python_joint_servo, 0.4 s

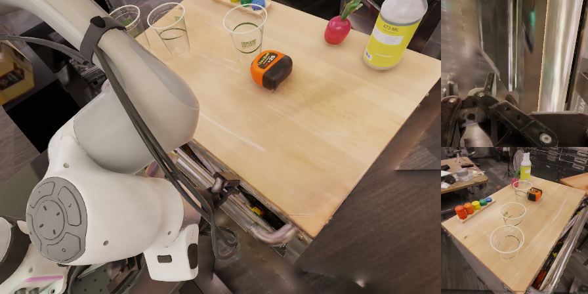R joints -128 -42 106 -155 106 134 -24, 341 -210 -48, 33 3 -94, 94 3 33, 87. Camera 320 -372 451, 20 46 -86, 71 -68 -20
arm.servo_j([-2.230, -0.734, 1.845, -2.710, 1.852, 2.336, -0.420])
arm.gripper.move(0.087)

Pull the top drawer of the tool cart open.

arm.servo_j([-2.348, -0.811, 1.988, -2.653, 1.950, 2.331, -0.476])
